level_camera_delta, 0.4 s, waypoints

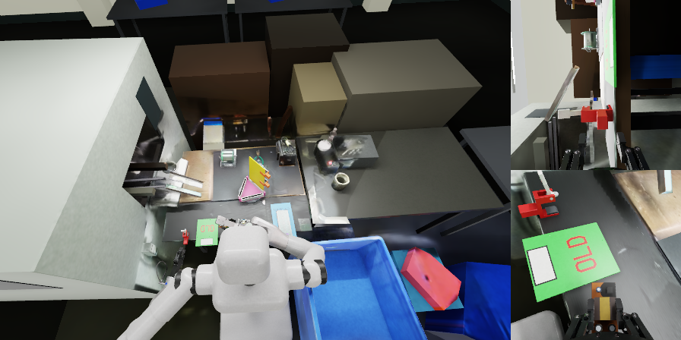R -190 1246 413, -65 68 34, 31 -17 94, 26. L -432 1306 288, 19 0 98, 0 100 0, 40. Camera 1330, -1 85 53, 100 2 0

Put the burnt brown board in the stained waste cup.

R596489541513533506474 L500500500500500500501
